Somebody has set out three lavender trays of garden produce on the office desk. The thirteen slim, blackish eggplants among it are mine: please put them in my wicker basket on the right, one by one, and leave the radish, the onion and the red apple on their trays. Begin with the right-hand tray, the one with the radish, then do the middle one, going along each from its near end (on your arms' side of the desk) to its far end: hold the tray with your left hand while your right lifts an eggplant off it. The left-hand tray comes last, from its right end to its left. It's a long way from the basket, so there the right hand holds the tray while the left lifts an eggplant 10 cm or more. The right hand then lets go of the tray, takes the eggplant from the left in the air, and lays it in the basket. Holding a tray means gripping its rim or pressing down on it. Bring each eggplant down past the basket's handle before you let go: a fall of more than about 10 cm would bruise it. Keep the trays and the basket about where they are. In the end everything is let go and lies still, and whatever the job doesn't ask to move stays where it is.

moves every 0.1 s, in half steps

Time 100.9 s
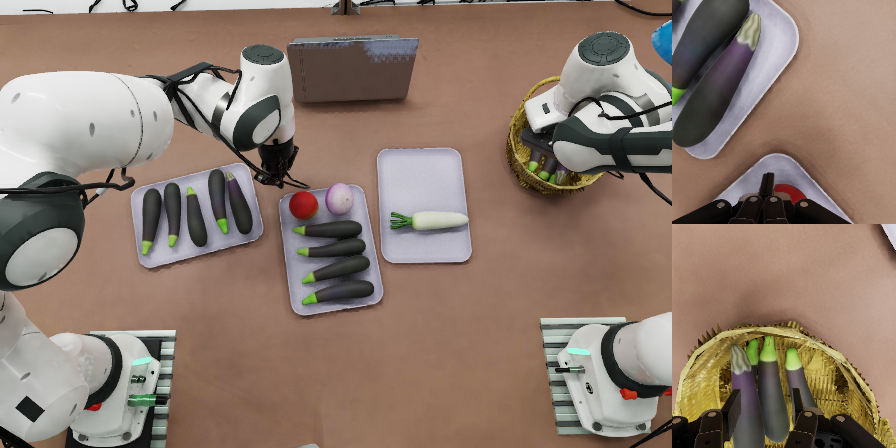C571 R620725372523597501420518558047e633586283 L464737358495598479557520579000e408601296

R428480491502514500500 L507534484492502490500
R427484485502514500493 L505532484494502490500
R425490477502516502493 L505528482494502492500
R415494471502516502493 L503530480494502492500
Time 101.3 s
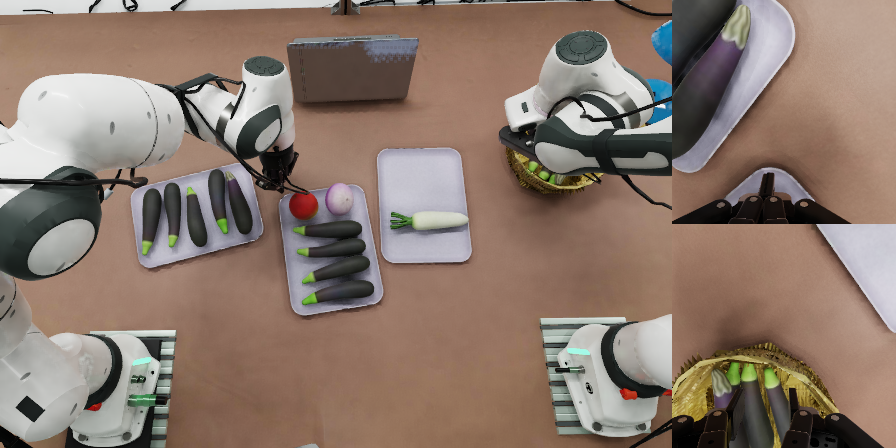C571 R608724369521598501424516563040e631586282 L463745358495598479557521579000e410604298

R431494475502514502500 L505520480494502490500
R431496469502514502500 L507508480494502490500
R429498463502516502500 L507494480494502490500
R422500455502516502500 L507486478494502492500
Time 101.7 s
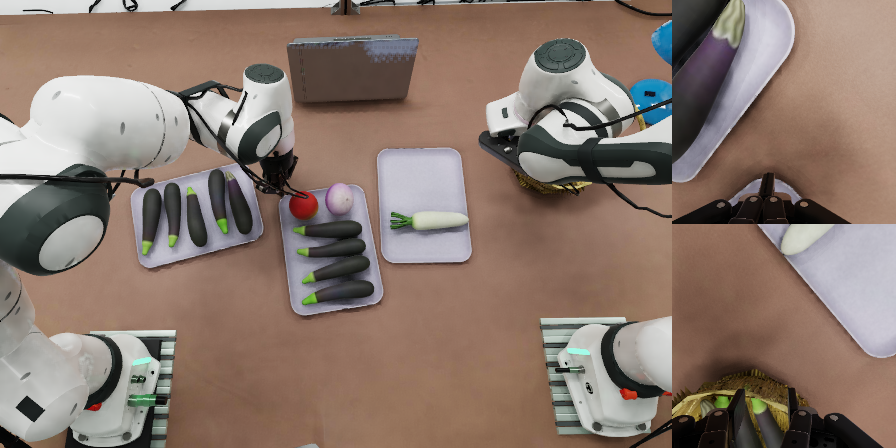C571 R598724365519598500427514567040e629586281 L463748358495598479558520579000e411605300

R435500462502514500500 L509484478494502492500
R436502456502514502500 L509484478494502492500
R434504451502514502500 L509484478494502492500
R426506445502516502500 L509484478494502492500
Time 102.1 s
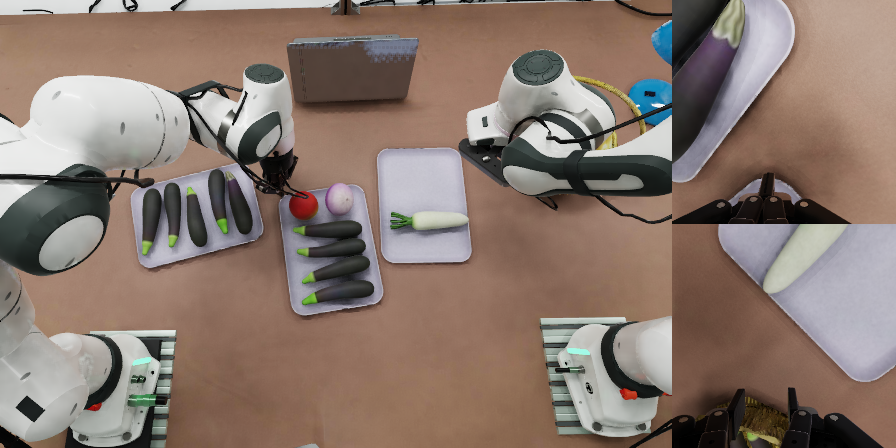C571 R587724359517598500431512571040e628586280 L463748358495598478558520579000e411605300

R442504454500514502500 L509484478494502492500
R440506450500514502500 L507484480494502492500
R436508450500514502500 L503484484496500494500
R428510443502516502500 L498484490
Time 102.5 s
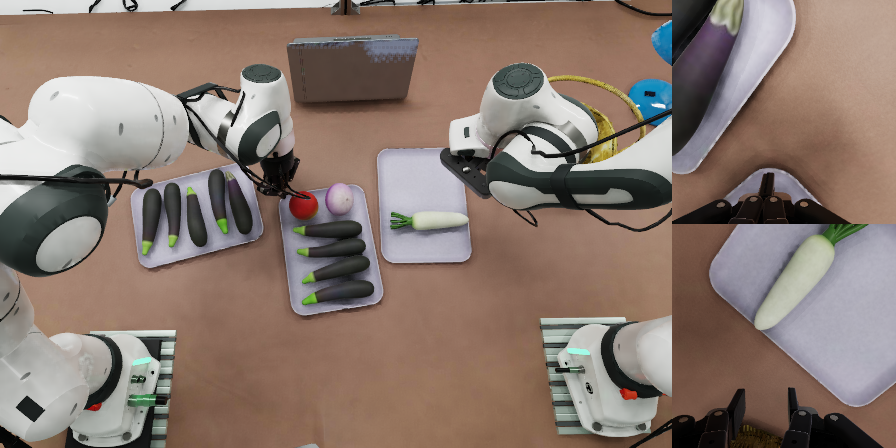C571 R577725352515599499435511575040e626586279 L465748356498597477559520578000e411605299

R440508454502514502500 L496488494
R438508454502514502500 L496498498
R434510453502516502500 L498508500
R422510449502516504500 L502518502
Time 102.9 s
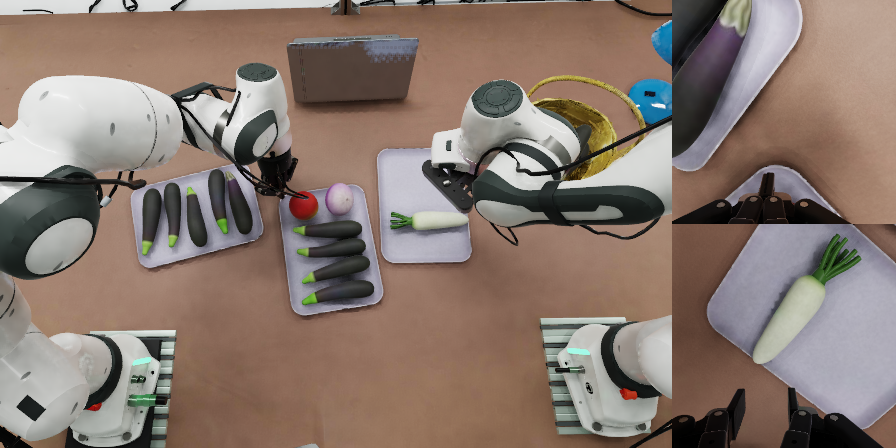C571 R568726345515599499439510579040e624587279 L464746355499597476559520579000e409604298

R433510459502514504500 L504518502
R427508459502514504500 L504520504
R423510461502514506500 L506524506
R412510455502516506500 L506526508
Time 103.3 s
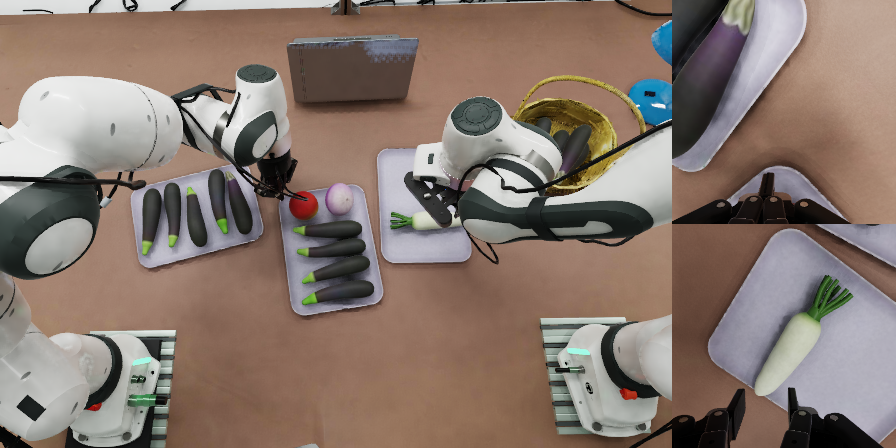C571 R559727338513599498444509582040e622587279 L463747354499597476559520578000e409604298

R427510463502514506500 L506526508
R423510461502514506500 L508526510
R421510461502514506500 L508528510
R412512455502516506500 L508528512
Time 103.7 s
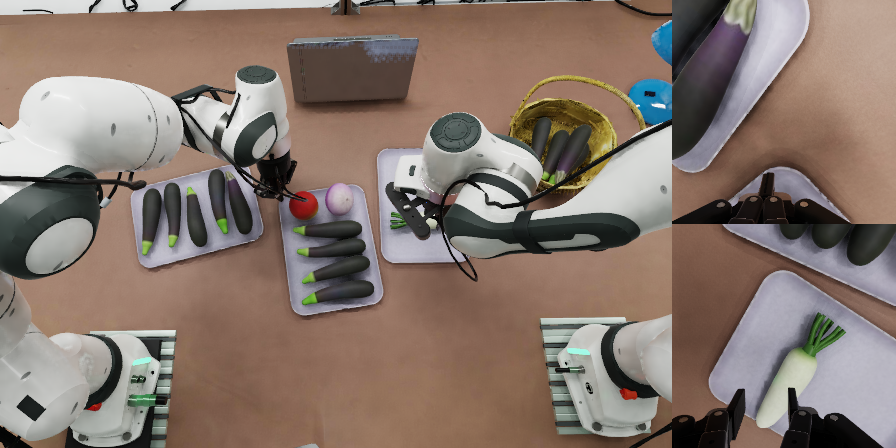C571 R549728332511599498448507585040e620588281 L463747354499597476559521578000e410604299

R425510463502514506500 L508528512
R423510461502514506500 L508528512
R422512459502514506500 L510528512
R414512453502516506500 L508526510
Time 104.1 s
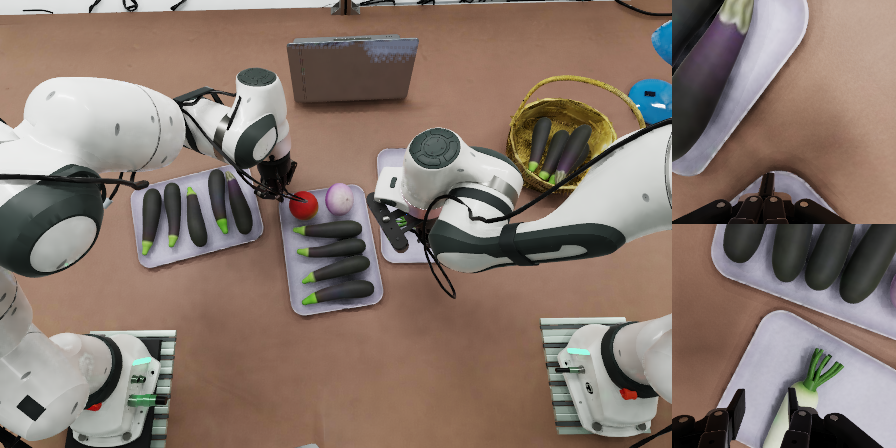C571 R539729325508600497453506588040e617589283 L463749354499597476559520578000e410604299

R427510463502512504500 L508520510
R425512463504512504500 L508516510
R421512463504514504500 L508516510
R414512459506514504500 L508516508
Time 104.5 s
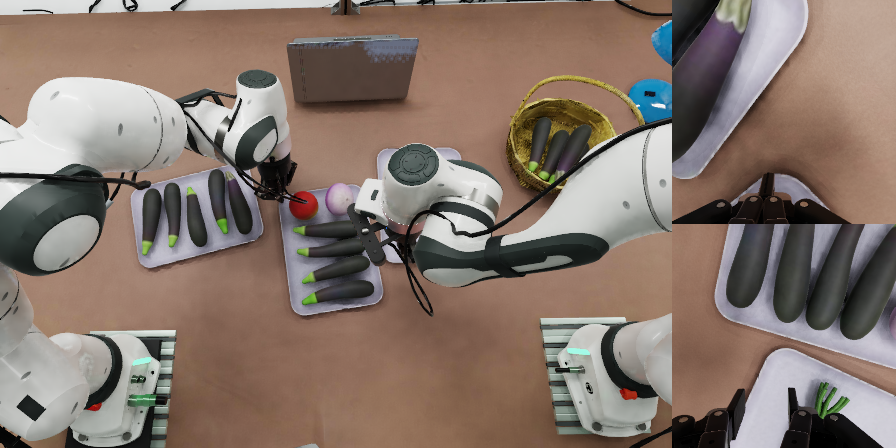C571 R529729318506600496459506591040e613591285 L463750354499597476559520578000e410605300

R427512467506510504500 L506516508
R425514467506510504500 L506514506
R423514467506512504500 L504514506
R415514463508514504500 L504512506
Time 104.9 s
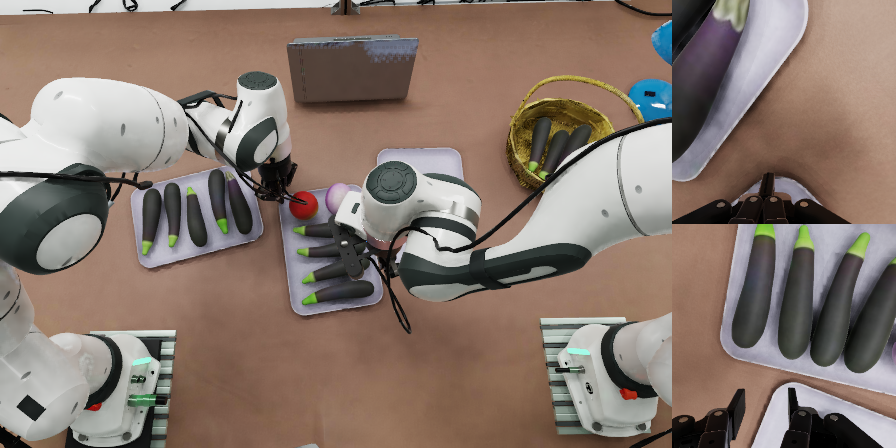C571 R519730311504600496464505593040e609593287 L463751354499597476559520578000e411605300

R427514469506510502500 L504512506
R425514467506510504500 L504512504
R421516467506512504500 L504512504
R417516465508512504500 L502514502
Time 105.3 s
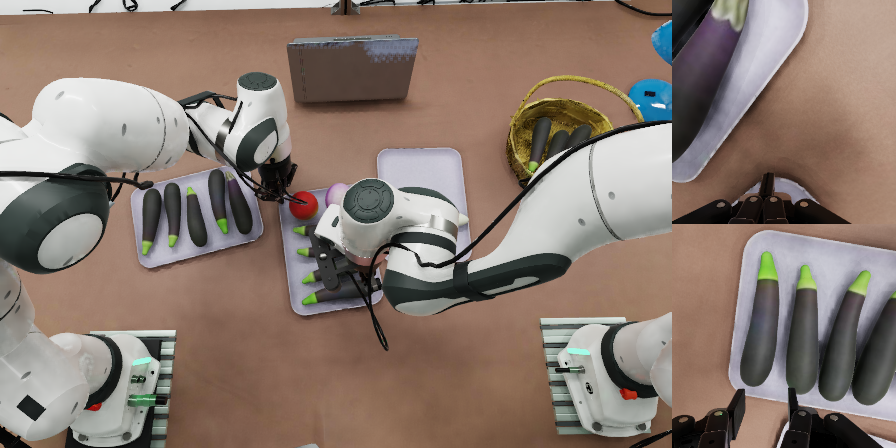C571 R509731305502600496470505595040e604596289 L463751354499597476559520578000e411606300

R427514471508510504500 L502512502
R433512475508510502500 L502512502
R440510486508508502500 L502512502
R446508492508508502500 L502512502
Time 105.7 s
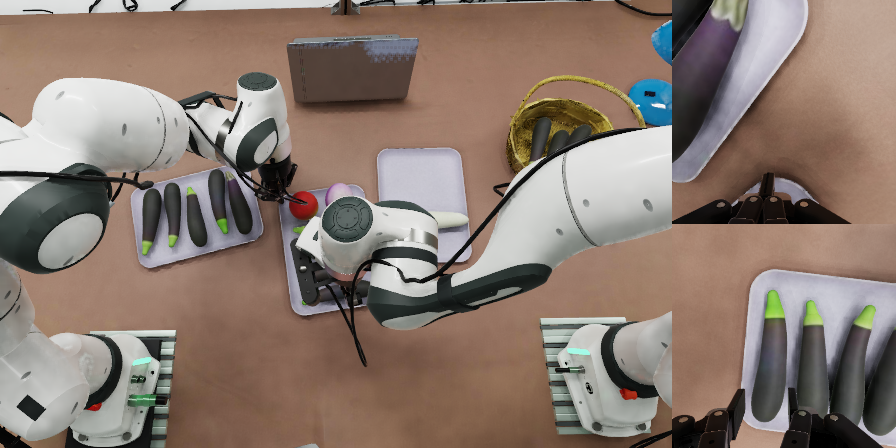C571 R501732299500600496474504596040e599599290 L463751354499597476559520578000e411606300

R452506496508506500500 L502512502
R460506498508506500500 L502512502
R466506501508506498500 L502512502
R472506501508504498500 L502512502
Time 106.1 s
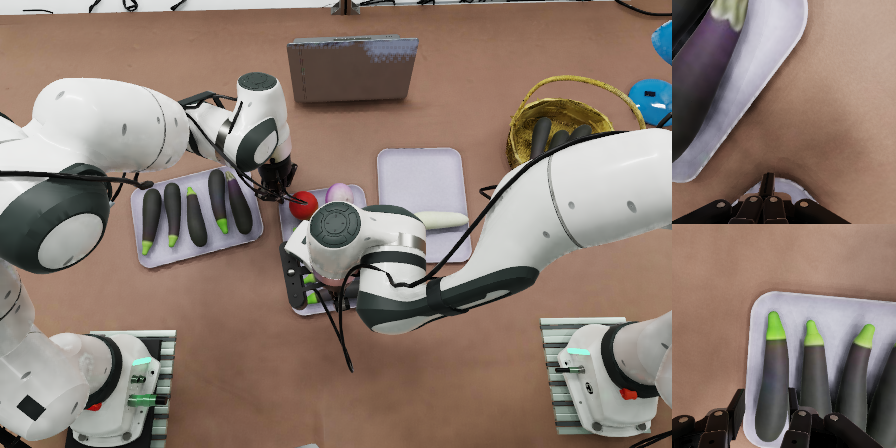C571 R495732297498600495476504597040e596601291 L463751354499597476559520578000e411606300

R476506503510504498500 L502512502
R478506503510504498500 L502512502
R478504501510504498500 L502512502
R482504503508504498500 L502512502
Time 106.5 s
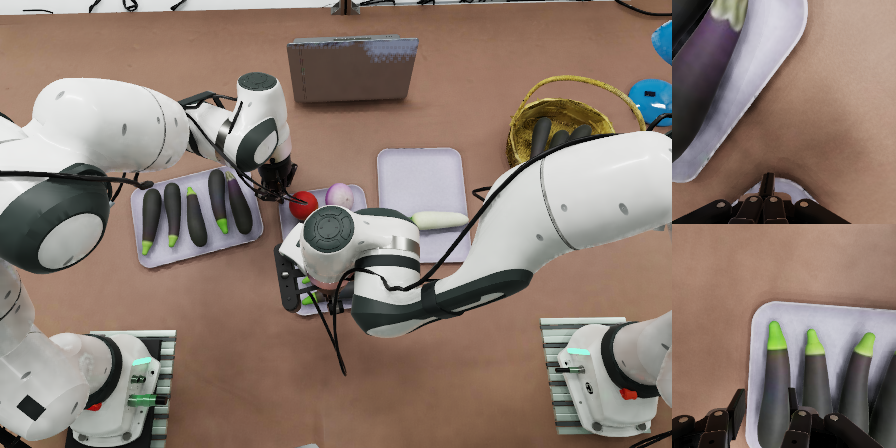C571 R492732296497600496478504597040e595602291 L463751354499597476559520578000e411606300

R486504505508502498500 L502512502
R492506510508502496500 L502512502
R494506510508502496500 L502512502
R494506510508502496500 L502512502
